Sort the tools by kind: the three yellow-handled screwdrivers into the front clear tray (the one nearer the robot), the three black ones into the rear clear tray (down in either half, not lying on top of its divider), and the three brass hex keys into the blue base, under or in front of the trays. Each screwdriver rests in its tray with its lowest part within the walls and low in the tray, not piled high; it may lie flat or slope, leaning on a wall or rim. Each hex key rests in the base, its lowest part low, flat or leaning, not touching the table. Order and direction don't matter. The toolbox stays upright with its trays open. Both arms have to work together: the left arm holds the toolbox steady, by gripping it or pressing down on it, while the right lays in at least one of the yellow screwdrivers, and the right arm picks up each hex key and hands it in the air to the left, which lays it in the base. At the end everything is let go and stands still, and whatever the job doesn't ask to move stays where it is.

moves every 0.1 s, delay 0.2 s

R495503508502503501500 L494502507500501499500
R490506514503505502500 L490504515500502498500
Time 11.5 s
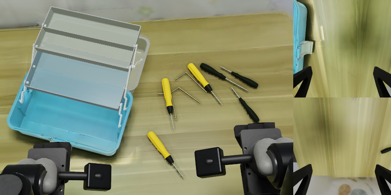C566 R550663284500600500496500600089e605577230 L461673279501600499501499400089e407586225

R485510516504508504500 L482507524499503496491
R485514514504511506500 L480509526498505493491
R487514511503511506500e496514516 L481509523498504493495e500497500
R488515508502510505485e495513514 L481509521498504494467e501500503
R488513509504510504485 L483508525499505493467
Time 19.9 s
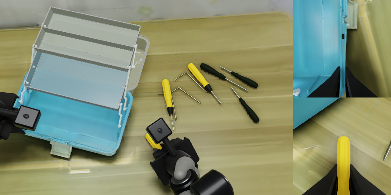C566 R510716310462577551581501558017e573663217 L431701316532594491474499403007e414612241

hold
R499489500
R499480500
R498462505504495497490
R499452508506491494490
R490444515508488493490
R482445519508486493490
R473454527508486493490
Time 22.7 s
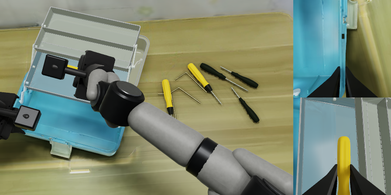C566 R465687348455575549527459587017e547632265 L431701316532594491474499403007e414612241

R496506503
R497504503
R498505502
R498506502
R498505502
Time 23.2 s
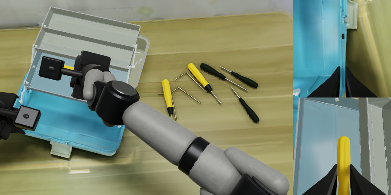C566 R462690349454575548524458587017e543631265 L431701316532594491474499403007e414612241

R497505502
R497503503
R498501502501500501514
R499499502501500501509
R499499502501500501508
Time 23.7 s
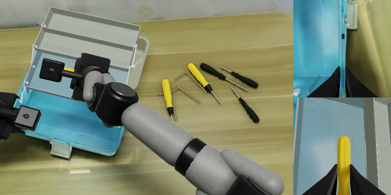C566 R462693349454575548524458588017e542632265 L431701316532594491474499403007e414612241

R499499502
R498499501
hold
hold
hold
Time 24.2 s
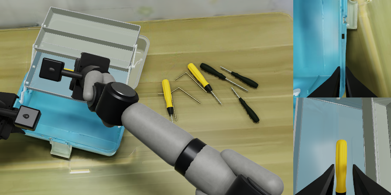C566 R462693350454574548524458588026e541632265 L431701316532594491474499403007e414612241

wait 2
R502491499
R504481497
R512472494497505501500
R521469492494510501500
R530475494492514502507
R536480497492516502507
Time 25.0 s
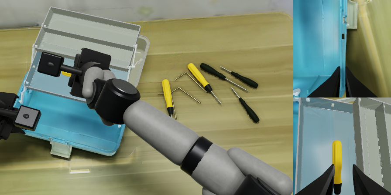C566 R463685348455575549529461587026e546632265 L431701316532594491474499403007e414612241

R528490498495511501505
R526496494494511502508
R532497492492514503507
R528496496494511502500
R527499496495511502506
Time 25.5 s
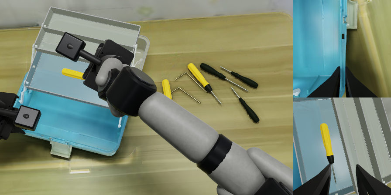C566 R477676347463578550550472582037e552634264 L431701316532594491474499403007e414612241

R532499494493514503506
R527499496495511502500
R527503495495511502500
R530504493494514503500
R526503496495512502500
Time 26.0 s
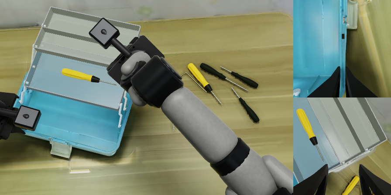C566 R491674348470580551567479572044e556638261 L431701316532594491474499403007e414612241

R521509495495511502500
R523512495495514504500
R520510496496511503500
R515518495496511503500e494511492
R515523499496514504500e487513490
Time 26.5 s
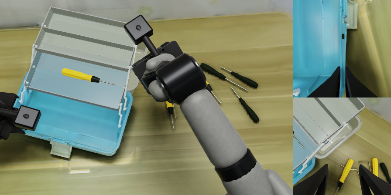C566 R506678348479583551583487555044e555645257 L431701316532594491474499403007e414612241

R513520500497511503500
R506526498497511503500
R505528502498514504500
R504525501497511503500
R499524498497509503500
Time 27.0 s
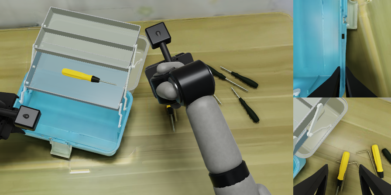C566 R514688348487585551594494534044e548651252 L431701316532594491474499403007e414612241

R498519503499510503500e472505494
R498519502499510502500e470504494
R493518499499507504500
R494513500500504503500
R499510501500503501500
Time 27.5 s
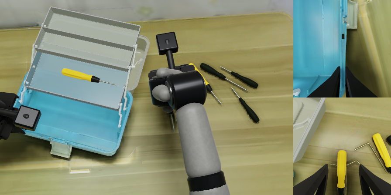C566 R516700349493586550599498516044e537654249 L431701316532594491474499403007e414612241

R499509501
R499507501e488499499
R500505501500501500500e487499498
R495504500
R495503501500501502500
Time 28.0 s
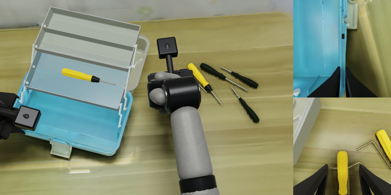C566 R516705349496586550599498512044e533654248 L431701316532594491474499403007e414612241

R499505501
R499505500
R499502500
Re495499500
Re495499500
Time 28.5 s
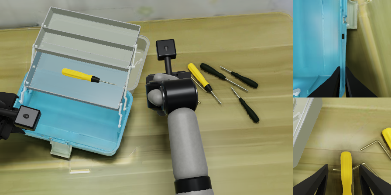C566 R515707349494586550599500511044e530654247 L431701316532594491474499403007e414612241

R497499500
R498499501
hold
R500498501
R500498501
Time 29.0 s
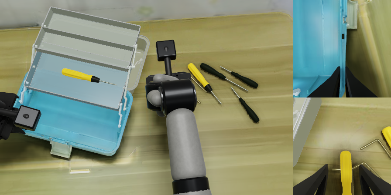C566 R515708349495587550599500511044e529654247 L431701316532594491474499403007e414612241

hold
hold
hold
hold
R502506503500499500491
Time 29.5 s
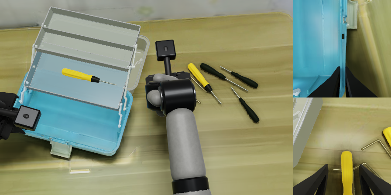C566 R515708349494587550599500511044e529654247 L431701316532594491474499403007e414612241

R504511505500499500491
R505511505500499499494
R503508504
R502507505
R502507504500499499500
R501506503
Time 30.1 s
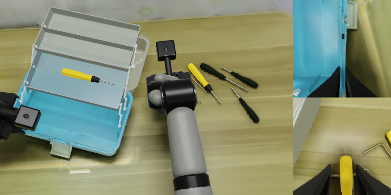C566 R515711351493586550599501512034e530653249 L431701316532594491474499403007e414612241

R501504504
R502505504500499500500
R501505503
R501503503
R502502502500499499466
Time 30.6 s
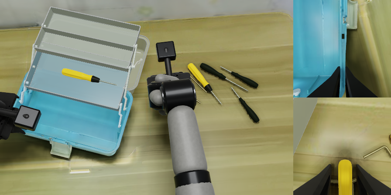C566 R515714352493587550599501513034e530651251 L431701316532594491474499403007e414612241

R501501502500499499466
R501499502500500499480
R501500502500500499483
R503501501500500499484
R501500501500500500484
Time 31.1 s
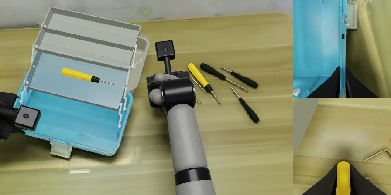C566 R515715353492587549599501514017e531650252 L431701316532594491474499403007e414612241

hold
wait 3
R501491500
R501482500
R499466500500493498490
R496458498499486496490
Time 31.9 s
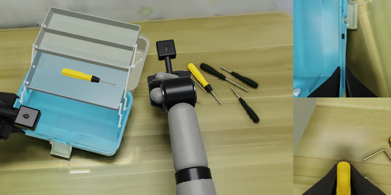C566 R516713353493587549599500514017e532650252 L431701316532594491474499403007e414612241

R497452499500483495490
R497449500501482495490
R487453498500481495490
R481457497500482495490
R472467497501483496490
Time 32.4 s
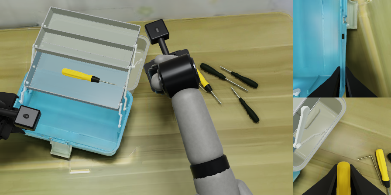C566 R512692353486587547592495538017e541648255 L431701316532594491474499403007e414612241

R470475496501485496490
R473486494500488497490
R472493494500488497490
R468498493500487497490
R467499493500487498490
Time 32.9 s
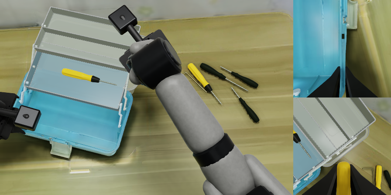C566 R498677352479587544578488561017e546639262 L431701316532594491474499403007e414612241

R467499495501488498490
R462499495502486498490
R462500494501486498490e491483508
R464500495502487498490e490483508
R464501496503487498490
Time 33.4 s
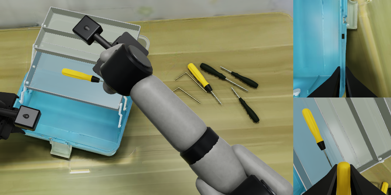C566 R482678348474588540562484576017e543633265 L431701316532594491474499403007e414612241

R465502495502488499490
R465505495502487499490
R464508497503486498490
R466509495502487498490
R472512496502488498490
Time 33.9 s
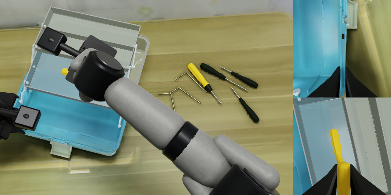C566 R466680347467587537544479587017e537627267 L431701316532594491474499403007e414612241

R478515498503490499490
R483518498502492499490
R485515497501493499490
R488511496500495499490
R492509497
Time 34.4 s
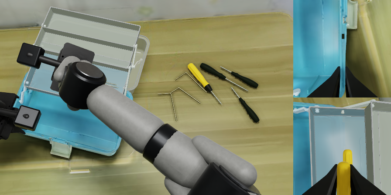C566 R455687346463586536528474592017e529623267 L431701316532594491474499403007e414612241

R496509498
R497510498
R498509499
R496507499
R496506499
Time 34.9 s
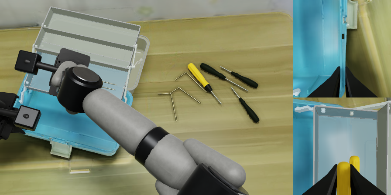C566 R453692346463586534525474593017e526622267 L431701316532594491474499403007e414612241

R496506499
R498506499
R498504499
R498503499500500501514
R498502499500500501509
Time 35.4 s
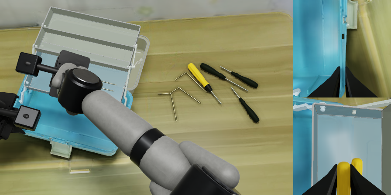C566 R453694346463586534525474593017e523621266 L431701316532594491474499403007e414612241

R498502498500500500507
R499501499
R499501499
hold
hold
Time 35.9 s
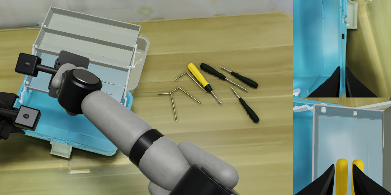C566 R452694346462586534524474593025e523621266 L431701316532594491474499403007e414612241

hold
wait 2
R501490499
R502481498
R510465496498502500500
R521456496496505499500
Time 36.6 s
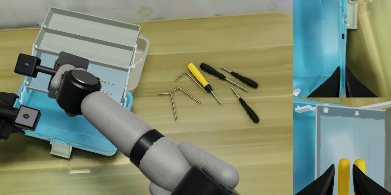C566 R452693345462586534525474593025e525622267 L431701316532594491474499403007e414612241

R531466496496506499506
R536481494495506498506
R541493492494506498500
R528496494496503498500
R526498495497503499506
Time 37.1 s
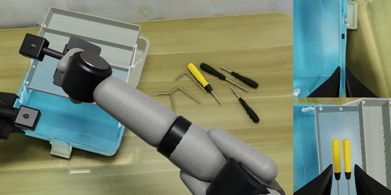C566 R463677343466588532534480592030e538622269 L431701316532594491474499403007e414612241

R530500492496504499506
R538502492495506499500
R530506494495505499500
R528507493495505500505
R530506491495505500505
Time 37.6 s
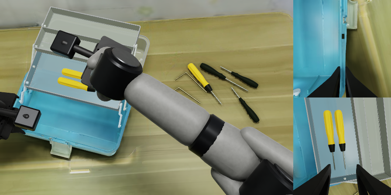C566 R478677342471591530541483590036e549624269 L431701316532594491474499403007e414612241

R537507492495506499500
R530508494496504499500
R526507492495504500500
R530505491495505500500
R537506492495506499500
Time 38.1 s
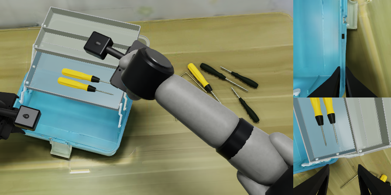C566 R492679341474593528548487587040e558626267 L431701316532594491474499403007e414612241

R529508493496505499500
R526507492495504500500
R528506491495505500500e520495495
R537506492495506499500e523493494
R531504496498505497500
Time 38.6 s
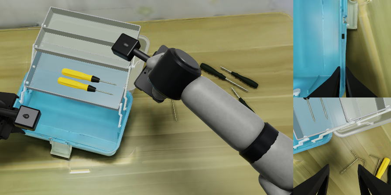C566 R506682338477594523555494583040e566627265 L431701316532594491474499403007e414612241

R528500496498505498500
R528503492496505500500
R538507491495506499500
R530507492496505499500
R524505492496504499500
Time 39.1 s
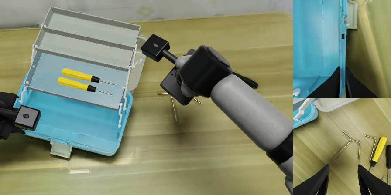C566 R522684337481596521563495577040e574626262 L431701316532594491474499403007e414612241

R527505492496505500500e515492494
R536506491496507499500e519491492
R530502497498505498500
R528502498498505498500
R530505495497505499500
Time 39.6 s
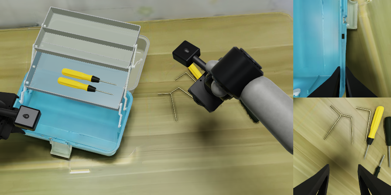C566 R535688333485597516569499572040e581624259 L431701316532594491474499403007e414612241

R538506493497506499500
R528506493497505499500
R524509493497505500500
R526511493496505500500e509491496
R536515492495507499500e510489496
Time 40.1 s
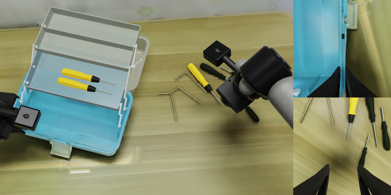C566 R551690333490598515576498565040e587622256 L431701316532594491474499403007e414612241

R530509495498505497500
R520508499499504498500
R516514499499504499500
R517518497498504500500
R513516497498503500500e499499501
